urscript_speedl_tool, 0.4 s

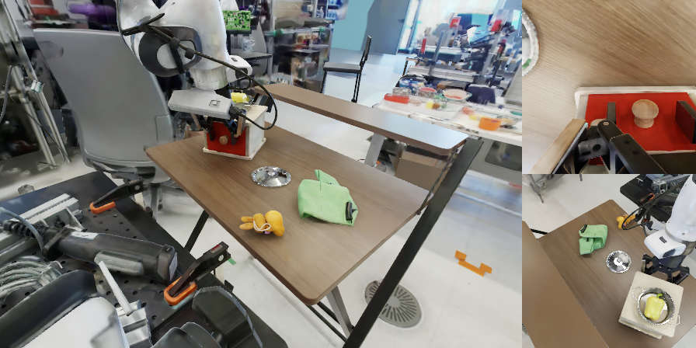R -89 298 687, 9 95 29, -96 0 29, 60. Camera 355, 2 51 86, 100 -4 0

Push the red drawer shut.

speedl(in_tool([0.002, 0.000, 0.001, 0.00, 0.00, 0.00]), a=5)
rq_move(84)
